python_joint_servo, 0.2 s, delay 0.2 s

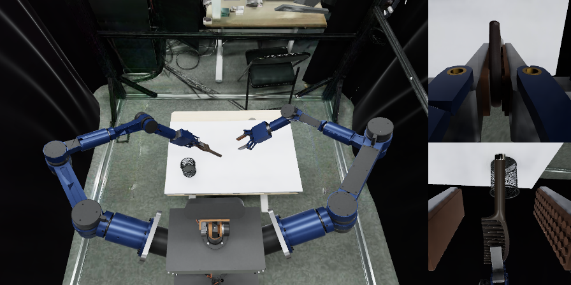R joints -7 39 -83 -31 -50 -78, 473 -136 248, -8 74 -66, -100 -10 1, 51. L joints 4 42 -91 61 -39 131, 460 69 267, 13 -60 -79, 7 -79 61, 5. Camera -184 -4 1449, 49 0 -87, -2 -100 -1
right.servo_j([-0.127, 0.687, -1.443, -0.540, -0.872, -1.363])
right.gripper.move(0.051)
left.servo_j([0.071, 0.731, -1.587, 1.070, -0.673, 2.280])
left.gripper.move(0.005)

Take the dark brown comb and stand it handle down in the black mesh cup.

right.servo_j([-0.105, 0.597, -1.460, -0.515, -0.936, -1.390])
right.gripper.move(0.053)
left.servo_j([-0.062, 0.525, -1.734, 1.164, -0.957, 2.178])
left.gripper.move(0.000)
